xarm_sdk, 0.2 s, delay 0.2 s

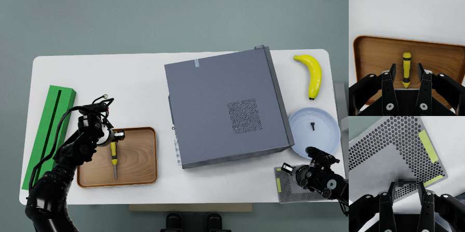R 311 -348 22, 15 -8 -99, 46 89 0, 42. L 425 319 76, 4 1 -100, 16 -99 0, 47. Camera 211 45 1252, 25 3 -97, 0 -100 -3
right.set_servo_cartesian([311.3, -348.1, 22.1, 179.8, 9.9, 152.7])
right.set_gripper_position(405)
left.set_servo_cartesian([425.2, 319.0, 75.5, -179.9, -2.6, 8.9])
left.set_gripper_position(454)

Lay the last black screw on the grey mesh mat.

right.set_servo_cartesian([314.8, -352.2, 31.5, 179.5, 11.2, 154.5])
right.set_gripper_position(438)
left.set_servo_cartesian([425.2, 319.0, 75.5, -179.9, -2.5, 8.9])
left.set_gripper_position(460)
